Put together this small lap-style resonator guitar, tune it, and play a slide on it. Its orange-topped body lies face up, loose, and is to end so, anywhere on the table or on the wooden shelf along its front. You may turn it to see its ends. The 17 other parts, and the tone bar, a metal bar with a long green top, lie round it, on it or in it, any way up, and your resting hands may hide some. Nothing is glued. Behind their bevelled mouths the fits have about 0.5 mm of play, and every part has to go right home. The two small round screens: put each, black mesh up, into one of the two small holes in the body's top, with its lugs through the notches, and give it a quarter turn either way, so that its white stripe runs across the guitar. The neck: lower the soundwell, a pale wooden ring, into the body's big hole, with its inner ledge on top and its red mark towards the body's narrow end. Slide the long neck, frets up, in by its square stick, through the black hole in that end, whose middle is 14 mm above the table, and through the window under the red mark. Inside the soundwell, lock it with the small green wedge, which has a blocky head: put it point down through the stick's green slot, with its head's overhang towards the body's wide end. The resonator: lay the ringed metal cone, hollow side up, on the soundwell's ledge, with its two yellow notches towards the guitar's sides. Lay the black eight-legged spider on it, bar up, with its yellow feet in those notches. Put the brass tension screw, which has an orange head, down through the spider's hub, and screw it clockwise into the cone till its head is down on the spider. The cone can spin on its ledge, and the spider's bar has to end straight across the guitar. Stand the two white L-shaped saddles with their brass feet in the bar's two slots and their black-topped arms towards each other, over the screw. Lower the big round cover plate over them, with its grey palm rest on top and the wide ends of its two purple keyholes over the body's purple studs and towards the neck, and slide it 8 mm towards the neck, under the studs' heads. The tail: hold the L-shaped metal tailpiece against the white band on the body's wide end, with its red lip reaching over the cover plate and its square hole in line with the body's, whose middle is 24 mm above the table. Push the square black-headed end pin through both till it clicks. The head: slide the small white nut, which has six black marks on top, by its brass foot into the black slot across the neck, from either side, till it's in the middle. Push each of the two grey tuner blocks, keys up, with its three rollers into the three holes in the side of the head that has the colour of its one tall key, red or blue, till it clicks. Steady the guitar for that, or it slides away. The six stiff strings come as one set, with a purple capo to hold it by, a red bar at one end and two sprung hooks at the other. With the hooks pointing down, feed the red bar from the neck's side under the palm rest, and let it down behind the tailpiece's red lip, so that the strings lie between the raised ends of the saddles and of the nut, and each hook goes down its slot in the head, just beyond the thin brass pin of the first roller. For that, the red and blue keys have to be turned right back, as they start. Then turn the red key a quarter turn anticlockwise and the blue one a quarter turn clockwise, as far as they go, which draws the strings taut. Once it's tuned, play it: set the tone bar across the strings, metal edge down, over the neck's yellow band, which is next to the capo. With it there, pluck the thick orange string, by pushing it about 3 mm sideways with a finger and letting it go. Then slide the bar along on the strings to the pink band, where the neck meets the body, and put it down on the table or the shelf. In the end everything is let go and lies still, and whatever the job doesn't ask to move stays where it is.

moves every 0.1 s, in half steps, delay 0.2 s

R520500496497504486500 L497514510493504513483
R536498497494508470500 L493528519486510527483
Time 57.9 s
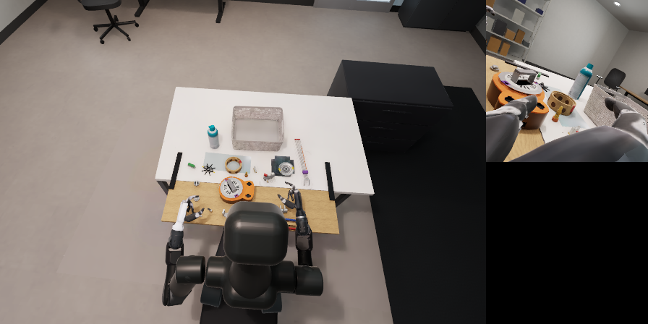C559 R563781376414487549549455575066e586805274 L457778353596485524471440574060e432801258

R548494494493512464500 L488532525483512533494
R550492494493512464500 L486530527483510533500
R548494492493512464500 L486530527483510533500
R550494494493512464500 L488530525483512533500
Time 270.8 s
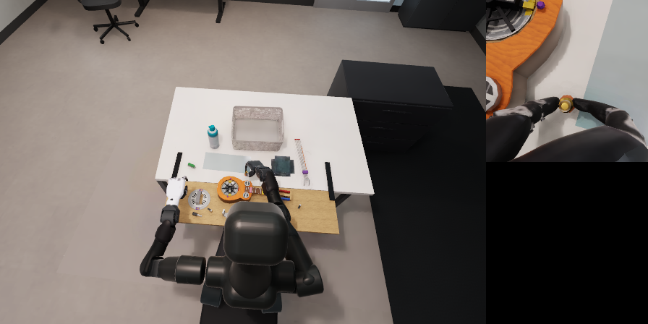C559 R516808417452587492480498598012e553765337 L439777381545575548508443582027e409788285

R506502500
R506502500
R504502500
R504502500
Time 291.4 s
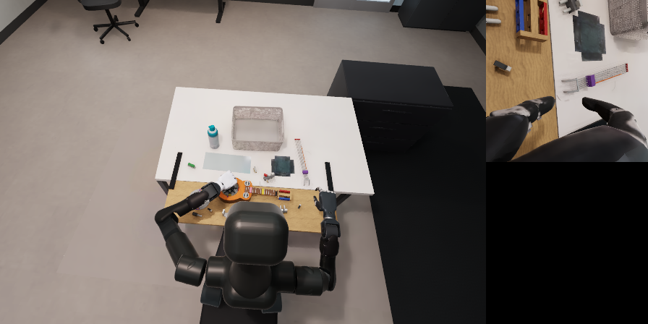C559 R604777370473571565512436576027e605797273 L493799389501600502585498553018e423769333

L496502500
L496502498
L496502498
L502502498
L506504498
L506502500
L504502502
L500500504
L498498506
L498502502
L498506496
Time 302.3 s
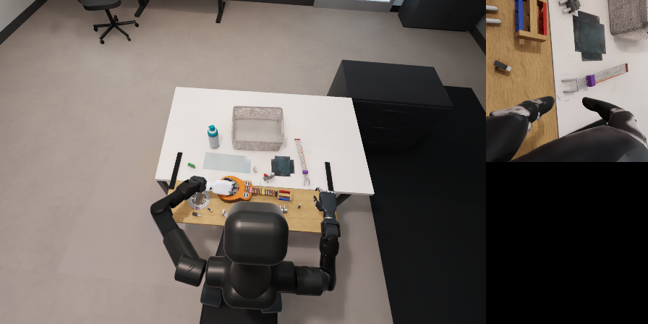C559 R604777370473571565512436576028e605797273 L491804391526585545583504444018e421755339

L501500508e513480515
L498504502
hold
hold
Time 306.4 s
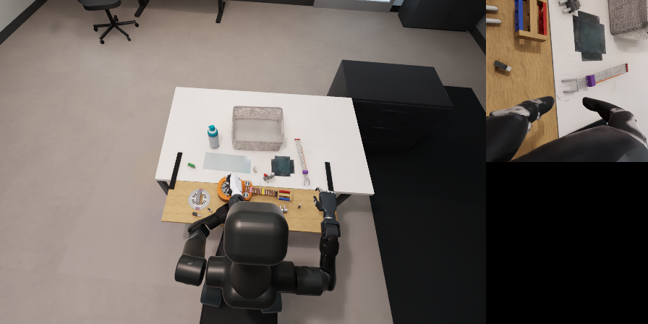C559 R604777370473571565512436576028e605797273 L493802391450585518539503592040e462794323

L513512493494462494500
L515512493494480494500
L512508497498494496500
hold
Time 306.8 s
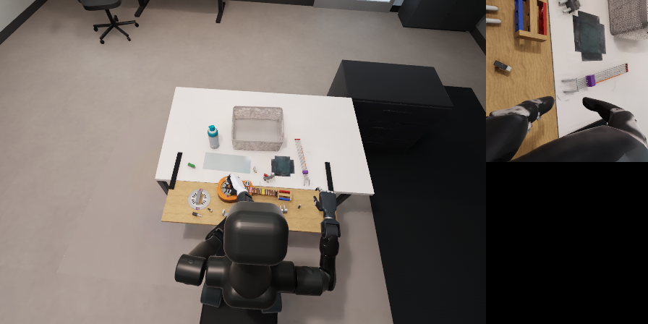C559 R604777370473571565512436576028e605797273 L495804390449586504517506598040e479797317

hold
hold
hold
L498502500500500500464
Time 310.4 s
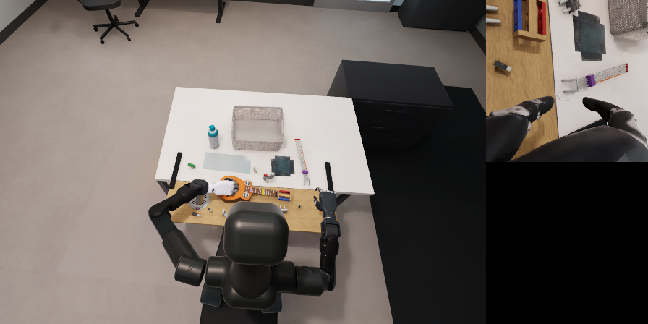C559 R604777370473571565512436576028e605797273 L492804391515586549592505462017e417759335

L498504498
L498504498
L498504498
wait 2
L500502500500500500527
L500502500500500500527
L500502498498500500516
hold
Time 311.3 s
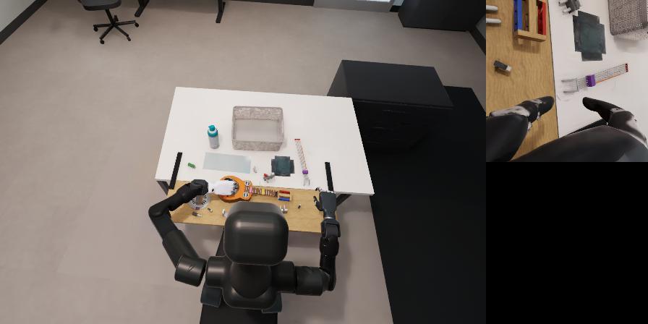C559 R604777370473571565512436576028e605797273 L491805391515586549592505462033e417758335

L502494502
L502496502
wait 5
L500474494
L497450486
L497460490
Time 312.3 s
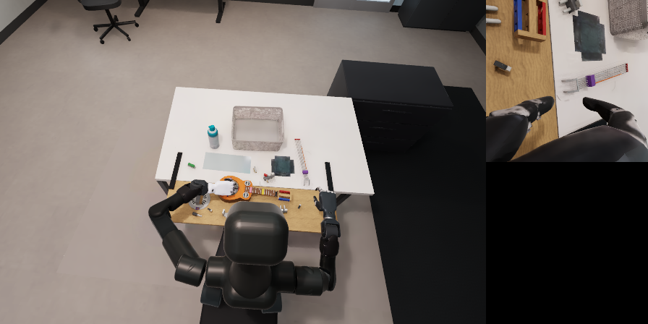C559 R604777370473571565512436576028e605797273 L491805390514587547593505463035e417757335

L498480500e492476505
L500496500e496484504
hold
hold
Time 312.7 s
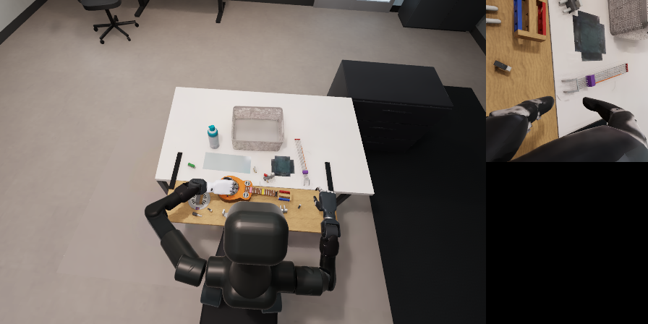C559 R604777370473571565512436576028e605797273 L491800389515587547593505462035e415754335

hold
hold
L481496491498486496486
L460494481491472491486
L454498472489468489493
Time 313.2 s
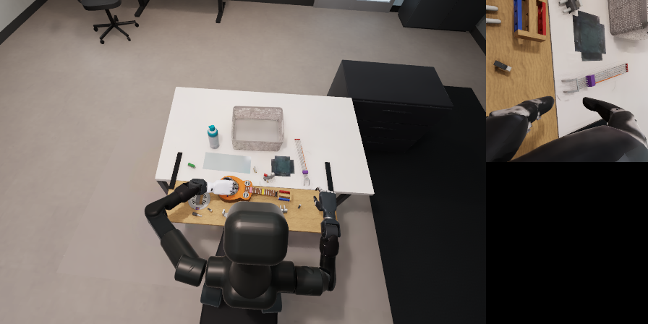C559 R604777370473571565512436576029e605797273 L490798389514586548594504466033e413754333

L455508469487468491500e457486459
L463510467487468491500e463486465
L463514467487470493500
L471510466487470491500
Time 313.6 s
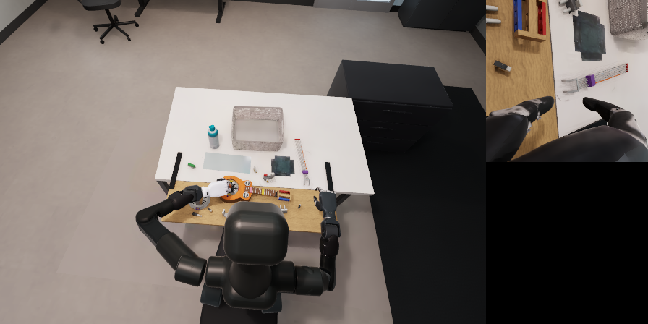C559 R604777370473571565512436576029e605797273 L482798384509589544599495490026e405754325

L473514464487468491500
L477514464487468489500
L477514466487468489500
L477516466485468489500
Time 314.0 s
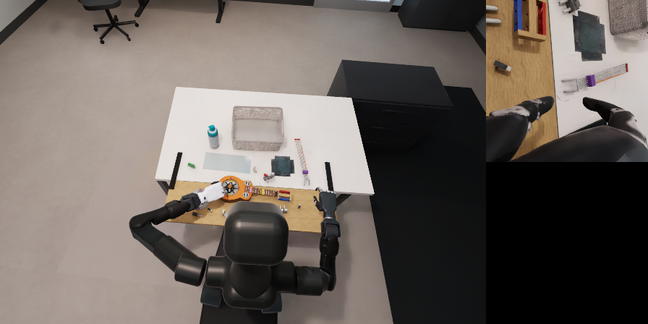C559 R604777370473571565512436576029e605797273 L477798379506592540598488513026e401755319

L479516464485468489500
L481514465487468489500
L481514465487470487500e498552446
L483516465487470487500e503562442
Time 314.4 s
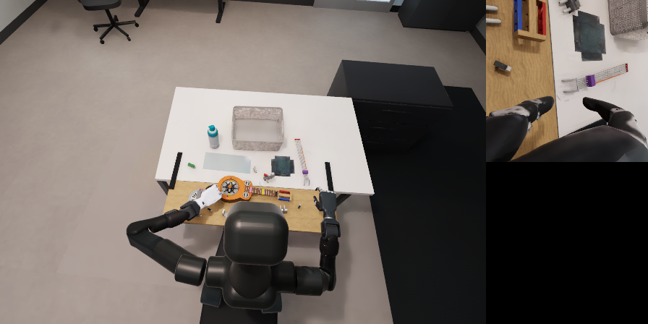C559 R604777370473571565512436576029e605797273 L472800374504594534591483538026e399759311

L483518463487468487500
L487520461485468487500
L487516465487468487500e516558453
L491516467489468489500e528572446
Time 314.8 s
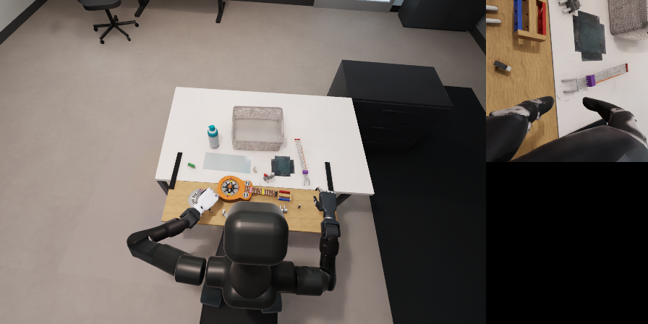C559 R604777370473571565512436576029e605797273 L468802368504596526578481559026e399769303

L495522464487466487500
L501526462485468485500
L505522467489472485500
L506516475493480489500e549562454
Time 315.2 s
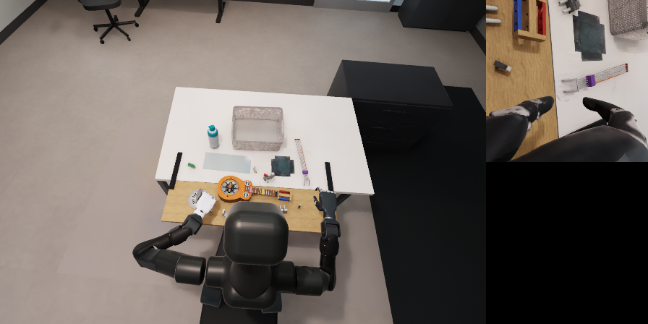C559 R604777370473571565512436576029e605797273 L466805363505598520561482577026e405780294

L507518483493488493500
L505520490496494496500
L504520494498496498500e532532467
L502518494e537536463
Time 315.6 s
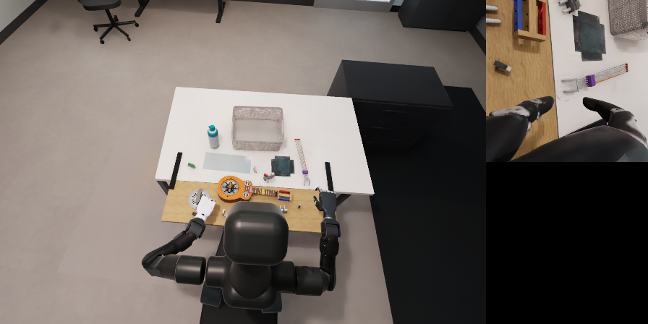C559 R604777370473571565512436576029e605797273 L467808360508598517552481583026e412790287

L501520492496494496500
L500520494496494496500
L502514496e532524473
L500508498e528522478
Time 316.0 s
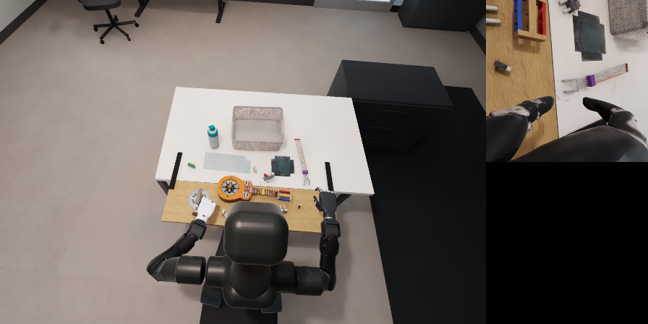C559 R604777370473571565512436576029e605797273 L467810359509598516550482585026e417794283

L500506498
L500504498
hold
hold
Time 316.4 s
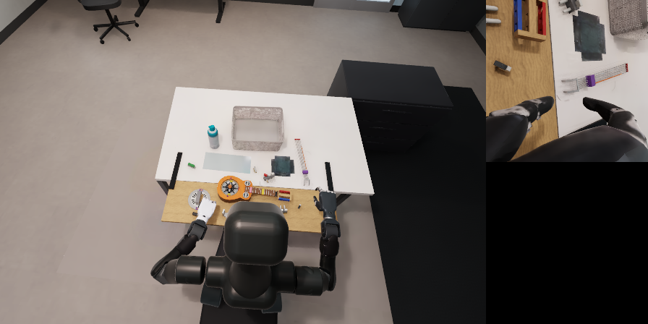C559 R604777370473571565512436576029e605797273 L468811359510598516549481585026e420797280

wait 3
L500508500
L500516500500500502500
L500520498e530520478
L502514496e536522475
L502514496
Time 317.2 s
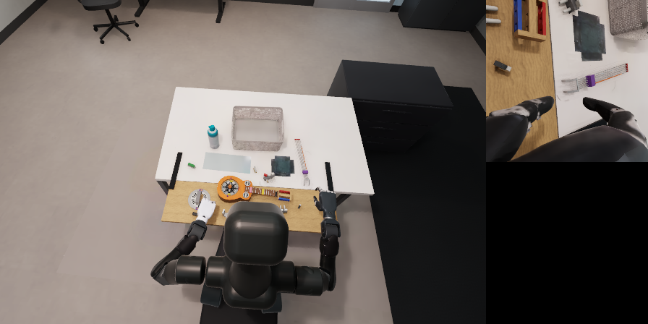C559 R604777370473571565512436576029e605797273 L467813359507598516551482584026e421797279

L500514498
L500512500
L500510500e519510488
L502508500e523512488
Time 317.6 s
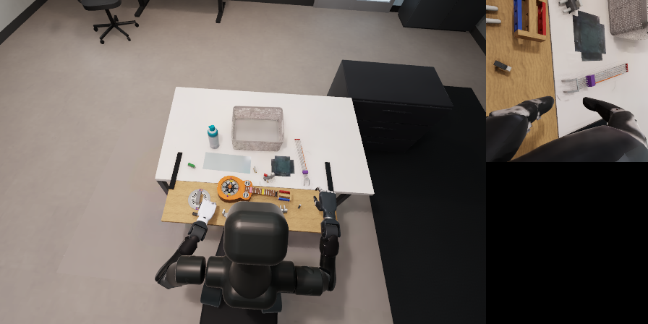C559 R604777370473571565512436576029e605797273 L467816359508598516550482585026e425800275

L502506498
hold
hold
hold
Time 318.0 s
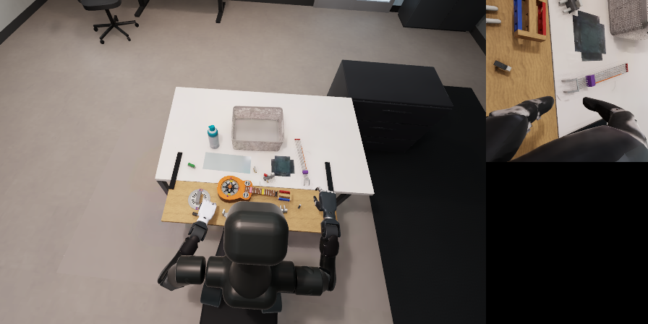C559 R604777370473571565512436576029e605797273 L467817359508598516550482585026e427801274

hold
L500500500500498500477
L500500500500498500477
hold
hold
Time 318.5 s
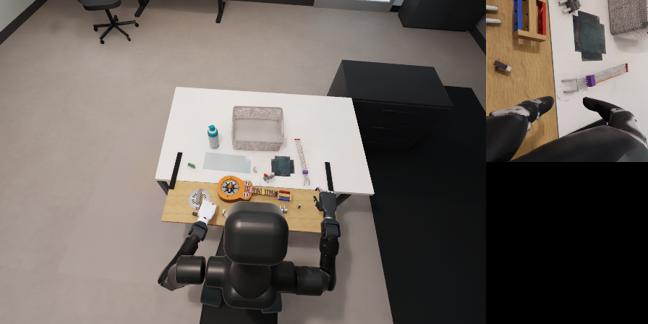C559 R604777370473571565512436576029e605797273 L468817359508598516549482585007e428801274

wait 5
L500476500
L500454502
L502460504
L503478508
L500494504
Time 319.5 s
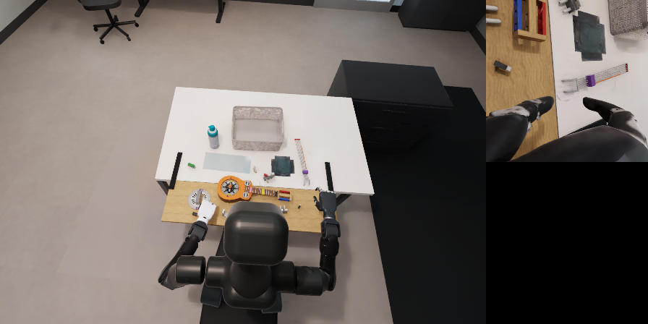C559 R604777370473571565512436576029e605797273 L467812358508599515548483586007e428801275

L500498502
hold
L511486511500516500497
L522472524500530500497
L521460538504536504497
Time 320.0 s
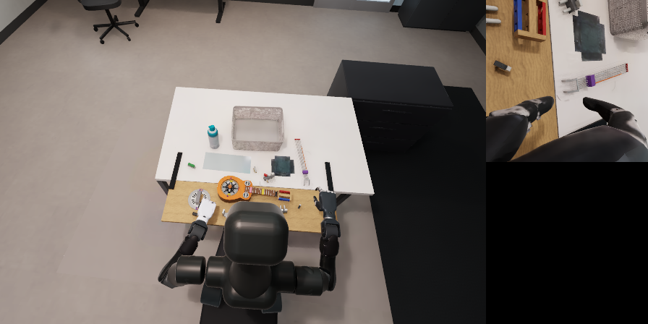C559 R604777370473571565512436576029e605797273 L469812358510599513552484584007e426800279

L521458540506536504497
L521462540506536502497
L523466538504536502497
L521470540502536504497
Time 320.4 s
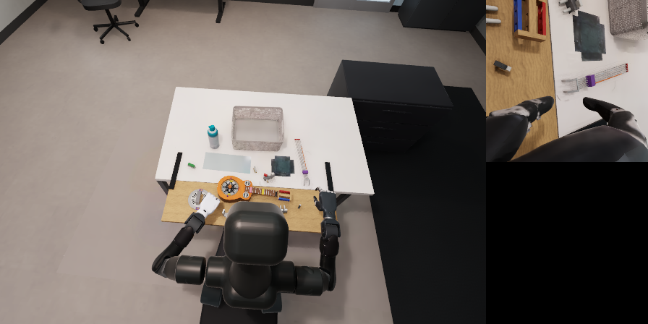C559 R604777370473571565512436576029e605797273 L474805364514598512572482567007e418794290

L521470540504536502497e460438577
L521470542504534502497e462432577
L517476541502534506497
L521478540504536504497
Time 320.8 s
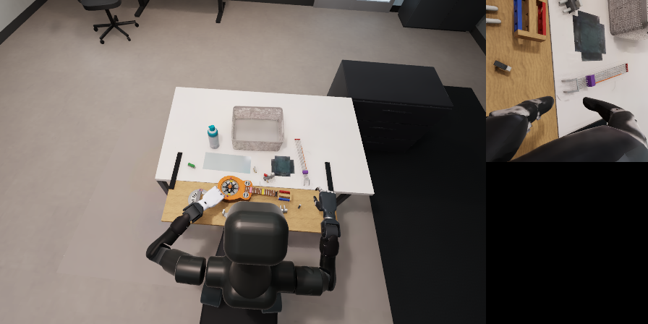C559 R604777370473571565512436576029e605797273 L479801370516598508586482547007e413785303

L525478540504536500497e492438573
L525482538502536500497e482408582
L521484540502536504497
L519486543504534506497
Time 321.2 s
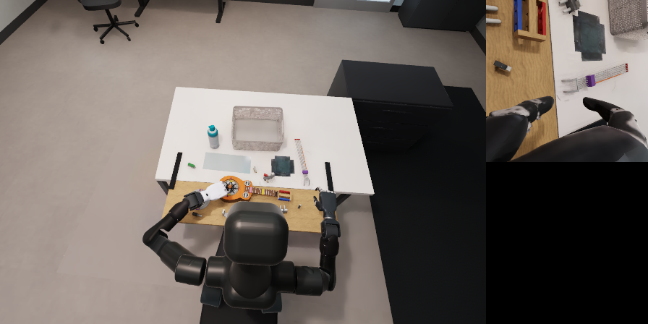C559 R604777370473571565512436576029e605797273 L485798376520598504595480522007e411771317

L520488545504536506497
L519490543504534506497e540360599
L513492543507528507497
L509492537507522507497
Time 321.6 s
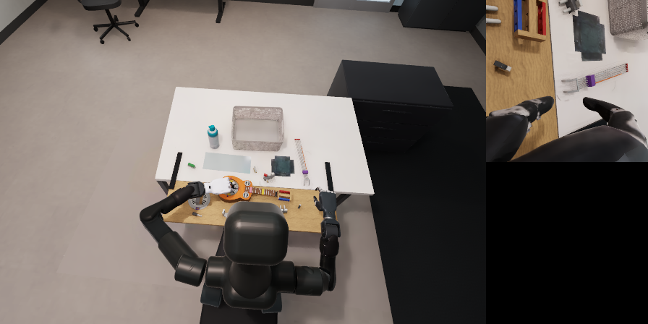C559 R604777370473571565512436576029e605797273 L489798381521598498598479497007e412751333

L510500521502514504497e541446541
L505508510502506504497
L502512506
L502514504
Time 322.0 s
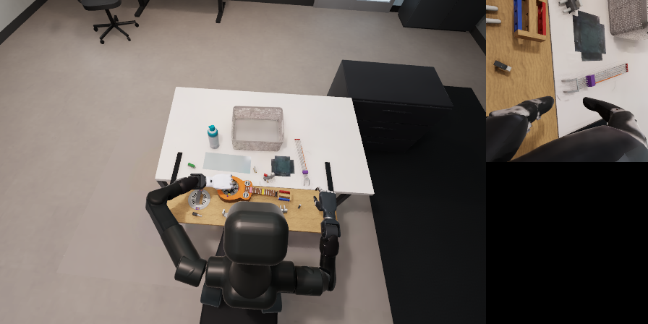C559 R604777370473571565512436576029e605797273 L491798386518598499598482487007e419738343

L500516502500502500497e519486515
L500518500e524480518
L498514500
L502498506
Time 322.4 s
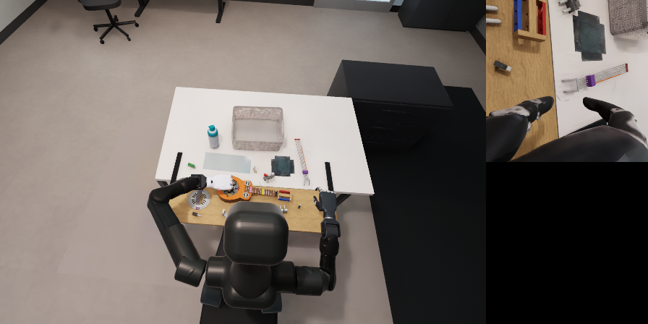C559 R604777370473571565512436576029e605797273 L490802385518598497597482487007e421737344

L502496504
L502496502
hold
hold
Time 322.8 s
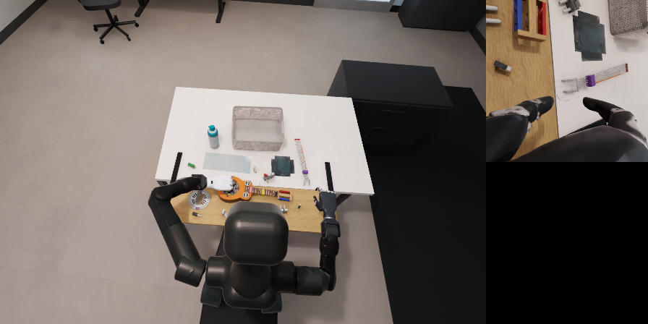C559 R604777370473571565512436576029e605797273 L490802386517598498598483486007e423736346

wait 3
L506502502
L510504501
L508504501
Le506492506
Le504490504
hold
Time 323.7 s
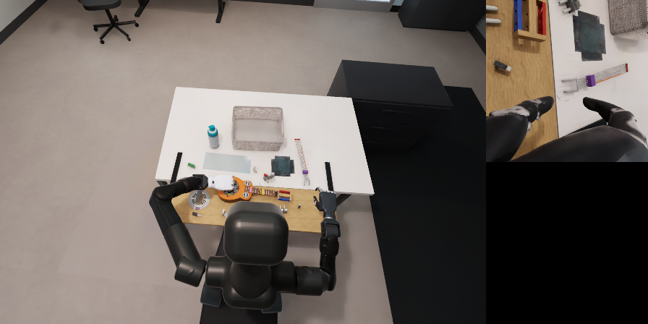C559 R604777370473571565512436576029e605797273 L492802386518598498597482486007e424736346

hold
hold
hold
L498504498502498502497
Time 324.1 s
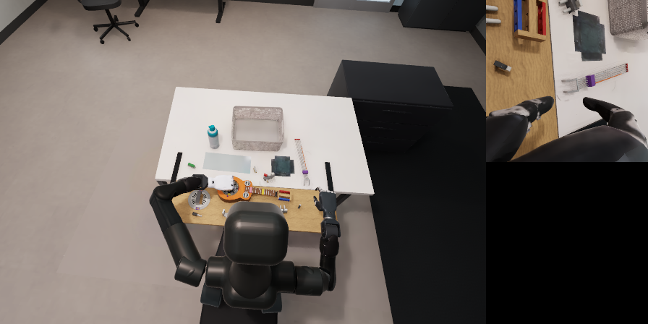C559 R604777370473571565512436576029e605797273 L492802386518598498597482486007e424735347

L494506498
L496506496
L500506498
L500508498e513486509
L498510498e515484511
